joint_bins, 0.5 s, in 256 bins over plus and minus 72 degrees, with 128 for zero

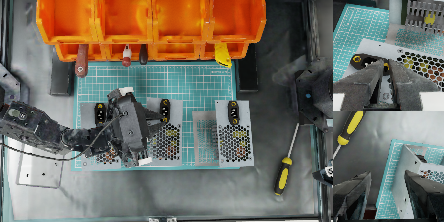R joints 66 -34 38 -16 70 -37, -193 -319 232, -15 34 -93, -25 90 37, 39. L joints -23 2 27 69 34 -87, -81 3 187, 24 -77 -60, -97 -25 -6, 5. Camera -161 1 806, 16 -2 -99, -2 -100 2

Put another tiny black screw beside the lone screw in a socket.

128 128 128 128 128 128 179 130 131 127 131 126 126 8
